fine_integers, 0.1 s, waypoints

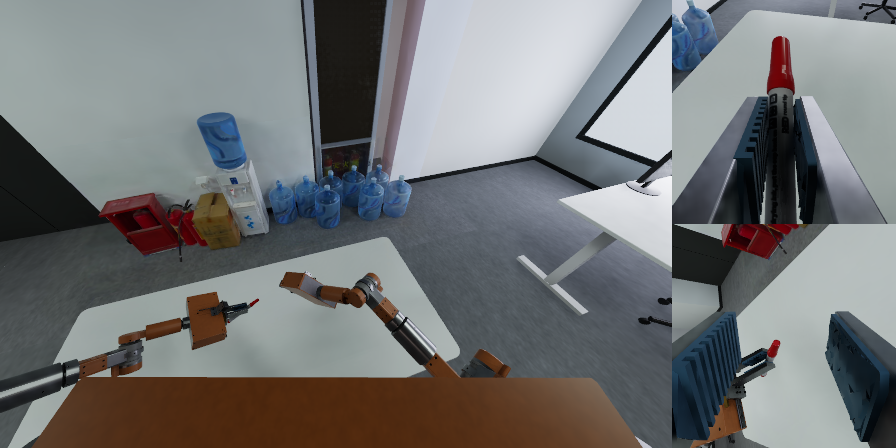R 426 160 368, 41 72 -55, 1 -61 -79, 40. L 392 330 278, 47 -75 -46, -85 -53 0, 11. Base. Camera 59 0 1025, 71 0 -70, 0 -100 0
42603,16003,36795,-21883,2188,-4793,3983,39161,33022,27771,20384,-11206,12357,1085,0,0,0

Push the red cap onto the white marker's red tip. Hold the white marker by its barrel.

42789,14061,38112,-22315,1759,-5367,4012,39222,32677,28018,20267,-11211,12439,0,-11,2,-11
